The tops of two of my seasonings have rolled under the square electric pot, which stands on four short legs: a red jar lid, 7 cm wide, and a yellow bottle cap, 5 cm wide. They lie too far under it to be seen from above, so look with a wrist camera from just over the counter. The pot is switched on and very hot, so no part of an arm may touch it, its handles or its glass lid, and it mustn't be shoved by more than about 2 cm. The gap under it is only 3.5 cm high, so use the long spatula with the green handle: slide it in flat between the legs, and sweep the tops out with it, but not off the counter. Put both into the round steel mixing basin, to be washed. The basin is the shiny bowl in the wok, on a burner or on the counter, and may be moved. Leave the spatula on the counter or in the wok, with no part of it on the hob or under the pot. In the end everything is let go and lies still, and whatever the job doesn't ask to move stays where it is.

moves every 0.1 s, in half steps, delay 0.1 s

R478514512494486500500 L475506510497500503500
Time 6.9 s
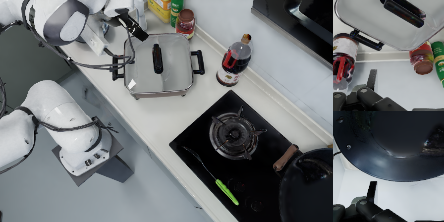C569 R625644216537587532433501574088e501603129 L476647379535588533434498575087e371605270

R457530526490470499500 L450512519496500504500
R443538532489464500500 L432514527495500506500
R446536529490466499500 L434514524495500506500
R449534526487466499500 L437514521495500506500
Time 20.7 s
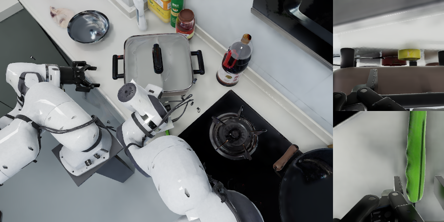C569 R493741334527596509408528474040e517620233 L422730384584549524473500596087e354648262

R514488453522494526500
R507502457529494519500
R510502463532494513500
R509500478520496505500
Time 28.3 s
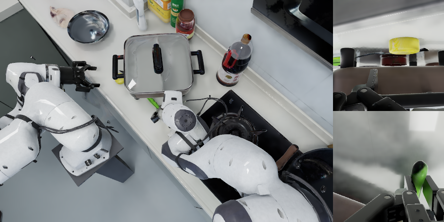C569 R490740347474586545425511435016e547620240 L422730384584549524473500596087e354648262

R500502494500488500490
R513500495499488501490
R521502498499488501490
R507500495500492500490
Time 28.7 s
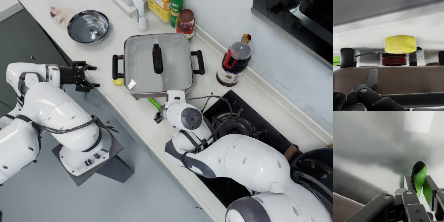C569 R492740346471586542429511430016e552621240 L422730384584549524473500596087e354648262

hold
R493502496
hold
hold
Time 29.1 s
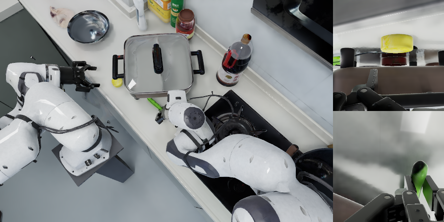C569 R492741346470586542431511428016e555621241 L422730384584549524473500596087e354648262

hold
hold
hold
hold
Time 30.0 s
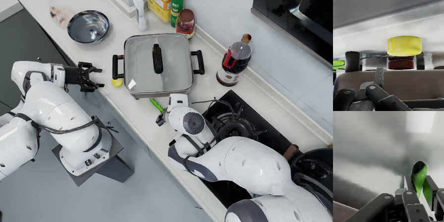C569 R494741342474586544425510435016e549617239 L428733383584552519478500598075e352648266

R511500464501524499490 L540530501499506507500
R511502461501524499490 L527522500
R508500459500526500490 L520518502e491520516
R507500460500526500490 L523518502e491522516
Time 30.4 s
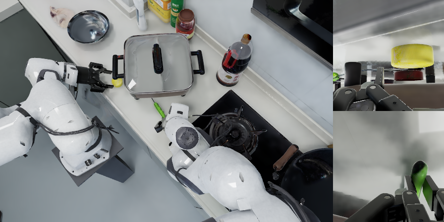C569 R496740335482586548414510450016e534611233 L436738384582555515482500598074e346648277

R508500461501524499490 L524518506
R508500461501524499490 L523522508
R504500463501524499490 L513514504499500501460
R506500464501524499490 L506506503500500500460
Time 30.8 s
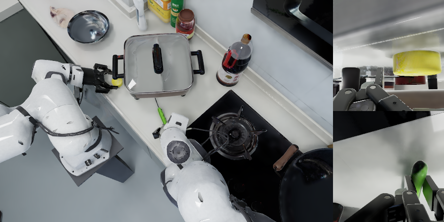C569 R497740326492586551406510468016e518607224 L441741384582555515482500598071e344651280

R503500467501526499490 L496502499500500500460
R503500467500526497490 L496502499500500500460
R500500470500526497490 L499502499500502500460
R500500470499526499490 L500502500500502500460
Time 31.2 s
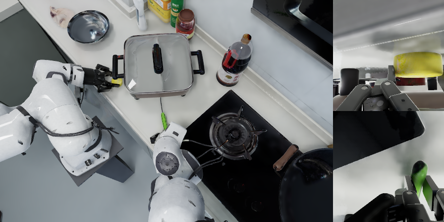C569 R497740320501586551402510484016e507606216 L441741384582555515482500598051e344652281

R499502472501526499490 L500502500500500500460e503512494
R499502475500526497490 L500502500500500500460e501512493
R492502488500526497490 L483490498
R487502499499528499490 L467480494
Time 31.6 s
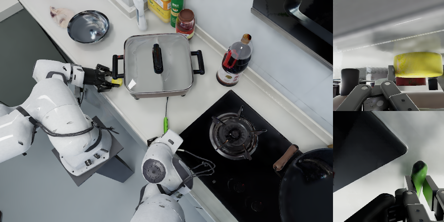C569 R496740314510586550401510503016e498607208 L440741384582555515482500598051e344652279

R485500522501528499490 L457472490
R484502529500524497490 L463474487
R487504526500516497490 L477478492
R492502523499510499490 L484484496
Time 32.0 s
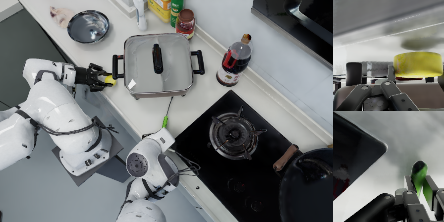C569 R493740317519586548403510521016e491611204 L433737383582555515482500598051e348650272

R498500520 L487488496
R495502517499504499490 L487490496
R496504516 L487492496e510506480
R495506514500504500490 L488492495e510508480
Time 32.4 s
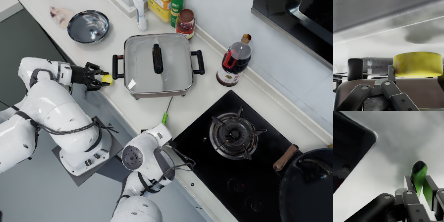C569 R492740321522586547404511525016e490613205 L431735383582555515482500598051e349649270

R495506514 L490490496
R495506514499504499490 L489492498
R496504510 L493494499
R499502504 L499496499
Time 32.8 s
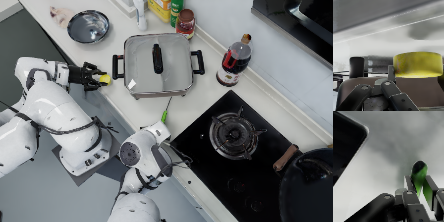C569 R490740323523586546404511527016e489615206 L428734382582555515482500598051e351650267

hold
R503504500
hold
hold
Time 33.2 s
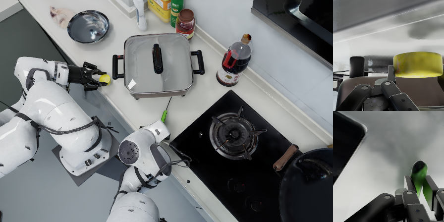C569 R491740324523586546404511527016e489616206 L428733382582555515482500598051e351649267

R497502524 L484482515497492503490
R489502547500502500490 L467468533496484507490
R489502563 L458460540493480510490
R488504560 L462464536493482510490
R481502545 L463466540495482509490
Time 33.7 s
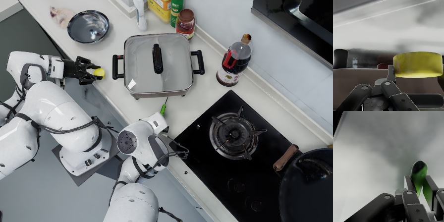C569 R489740333523586546405511528016e490619211 L422727389577559522471502596051e352645266

R475502536500494500490 L464468543495480509490
R467502521500488500490 L464472548493480507490
R469504510500486500490 L467476551493480510490
R472502504500484500490 L468480558493480510490
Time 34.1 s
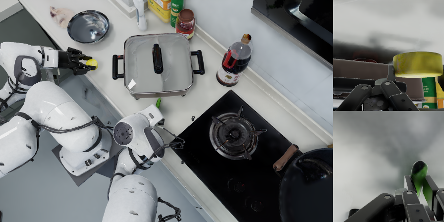C569 R483740339520586548403511522016e491623215 L413720399569565531456504590051e352639269

R470500503499482499490 L470484559493478510490e485472543
R476500500499480501490 L471488561493478510490e485472549
R479498497499480501490 L471492561493478510490
R484500494500478500490 L476494562492478512490
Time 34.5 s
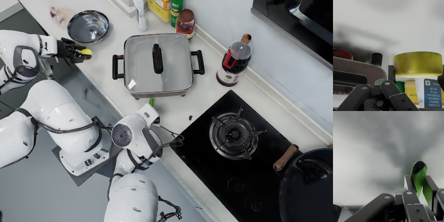C569 R478740339515586549401511510016e492622216 L408717409560570537444505583051e349633277

R486500492500478500490 L477496566492478512490
R493500496500474500490 L479498567495478512490
R503500503499472501490 L477500566495478512490
R513498509499472501490 L477502563493478510490
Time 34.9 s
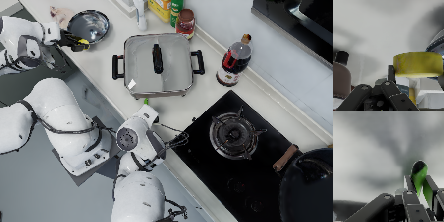C569 R475741338506586551401512493016e497620219 L403716422549577542431504572051e349623292

R516500512499470501490 L479502565493480510490
R518500513499468501490 L479508567495480509490
R519500515500468503490 L479514565495482509490
R522500517500468503490 L481524562496484507490
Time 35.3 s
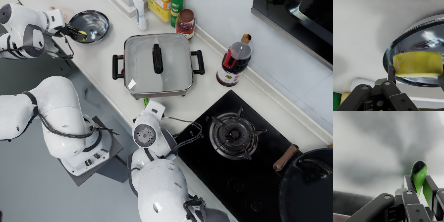C569 R479741341495586551405511471016e509617226 L399717435537581545421502561051e352613308

R521500516499468501490 L483530560497488506490
R521498516499468501490 L487542553499492504490
R521498519499472501490 L490546543
R513500512499482501490 L493532526
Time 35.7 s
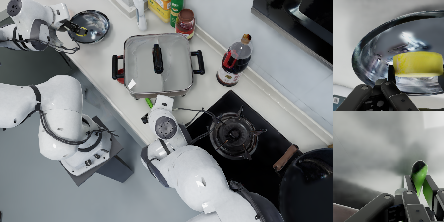C569 R484740345483586549414511451016e525617234 L396723446531584545417501555051e355611323

R506502505500484500490 L497526519501498501490
R500500500500482500490 L495526514
R507498501499484501490 L499528518
R514498505499488501490 L499522518
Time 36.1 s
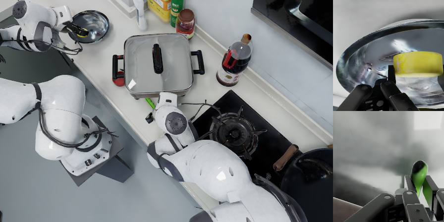C569 R487740346477586546421511440016e535618238 L395730450530584545416500555051e355614330

R506500503500490500490 L496518510
R500502497500492500490 L497516503
R506500497500492500490 L502516504
R510500498500492500490 L502514507
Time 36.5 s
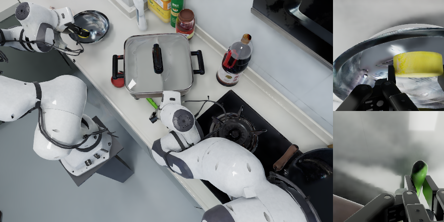C569 R488741347475586545424511436016e541619239 L394733451530584545416500554051e355615333

R510500498500492500490 L502516507
R503500497 L502512504
L500506503
hold
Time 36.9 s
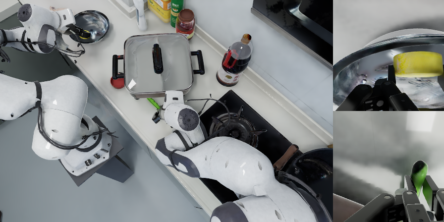C569 R490741347473586544427511433016e544619240 L395735451530584545416500554051e355617335

hold
hold
hold
hold
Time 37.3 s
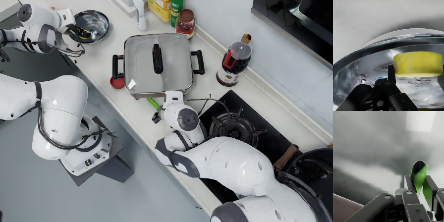C569 R490741346473586544427511433016e544619239 L394735451529584546416500554051e355617335

hold
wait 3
R515500484 L500500500500498500515
R531500466 L500500500500498500515
R542500454500502500490 L500500500500500500515
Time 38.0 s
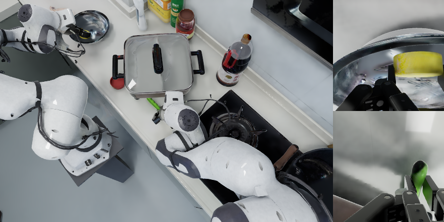C569 R491741345473586543427511433016e545618239 L395735452529584546416500554054e355617335

R539500454500504500490 L499498499500500500509
R528498463500506500490 L497470492
R523498466 L499442483
R522498474501504501490 L499430477
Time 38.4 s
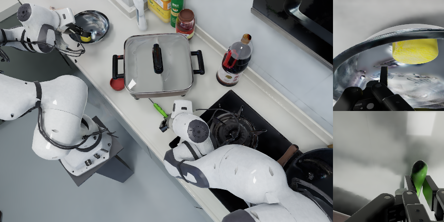C569 R499740336474586544425510435016e547612235 L394732452529583547416500554066e355616333

R524498468501506501490 L504448457499504499521
R530496462501508501490 L512466446501508496521
R532494456501508499490 L513476430503510494518
R532494456501508499490 L511478429503510494509
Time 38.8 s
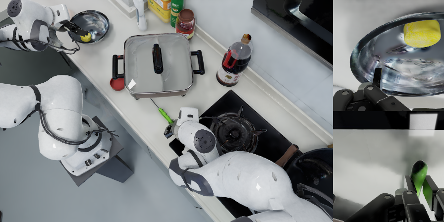C569 R504740329475586545422510438016e547608232 L395722443531583546418500557082e355611320

R532498459500508500490 L520486431504512493500
R531498458500508500490 L523488434505516491500
R534498458501510499490 L524496432507520490500
R531498458503510500490 L520498431505522488500
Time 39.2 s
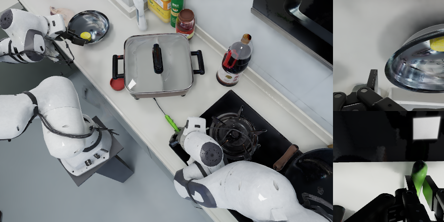C569 R511740320478586546419510442016e546603228 L399719429540580545424502565087e351615303

R524498457503508500490 L524502432505524488500
R525500455500506500490 L527502435508524488500
R515498454 L527504435508524488500
R499496453 L527506435508526486500
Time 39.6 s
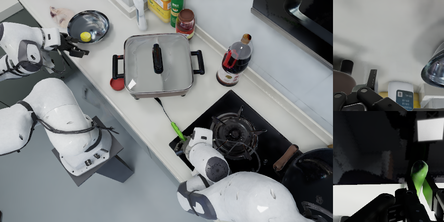C569 R516740310481586547416510447016e544600225 L404720416552575540436503577087e348627286

R484498458501498501490 L527508435507526487500
R476498461 L527508438509526487500
R472498469500494503490 L530510438508524488500
R466498472500494503490 L531510439507524487500
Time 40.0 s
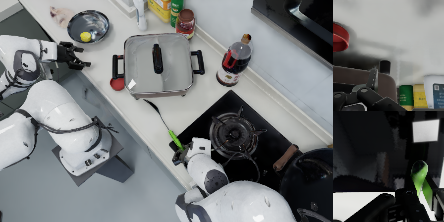C569 R512740301479586546417509445016e542597223 L409722403565568533452504588087e350639272

R466498475499492504490 L533516441507524490500
R466498475499494504490 L536518443507522490500
R465500476497494503490 L539522449507520490500e512534473
R469502477499494501490 L540524453507518490500e510536477
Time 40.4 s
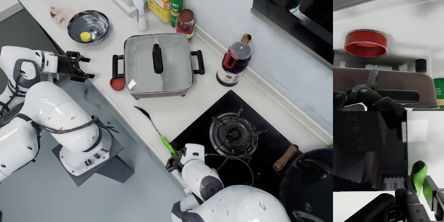C569 R504740296474586544420506441016e541597222 L416726391575562524468503595087e353645265

R481502488 L524516473504510493500
R496504499 L523516478503508494500
R506504505503502500490 L524516476503510497500
R502506504 L529520472504510496500
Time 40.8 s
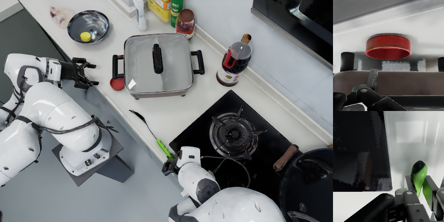C569 R501740293473586542421505439016e540597221 L422730384580558519476501597087e354650262

R500506503 L515512487503504497500
R500504503501500501490e506506508 L513510495
R503502503e509506508 L517510499501502499500
R503502503 L523512499
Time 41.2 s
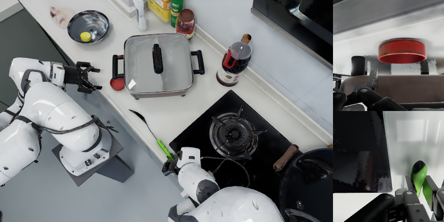C569 R501741293472586543421505439016e540597222 L426733381581556516480501598087e354651262

L517510499
R499502501 L511508500500502500500
R500502503 L513508498
R502502504 L514508499
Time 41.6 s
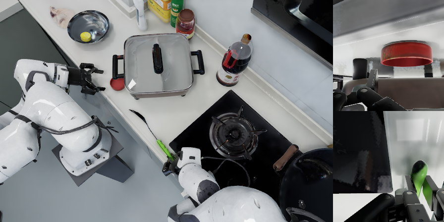C569 R501741293472586543421505439016e541598223 L428734380582555515481500598087e353652263

R501502501 L513508501
L507504501
hold
hold
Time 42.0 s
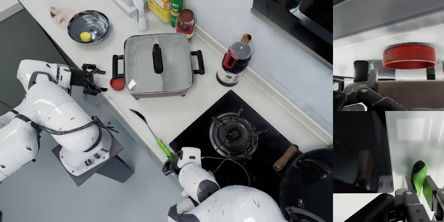C569 R501741293472586544421505439016e540598223 L430736380582556515482500598087e352652265

hold
R500502500500500500516 L524508503501504496500
R500500500500500500516 L547516505502506491500
R500500500500500500516 L547520508501504493500
